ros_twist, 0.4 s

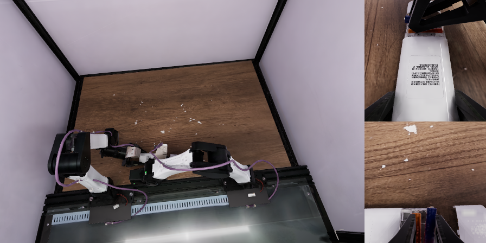R 152 60 31, 69 -12 -71, -17 -99 1, 19. L 164 160 14, -14 -82 -56, -99 17 0, 53. Camera -145 -25 921, 48 -3 -88, -11 -99 -2

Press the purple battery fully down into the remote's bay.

right_twist: {linear: {x: 0.000, y: 0.002, z: -0.001}, angular: {x: 0.03, y: 0.00, z: 0.00}}
right_gripper: {position: 0.020}
left_twist: {linear: {x: -0.001, y: -0.001, z: 0.000}, angular: {x: 0.00, y: 0.00, z: 0.00}}
left_gripper: {position: 0.012}
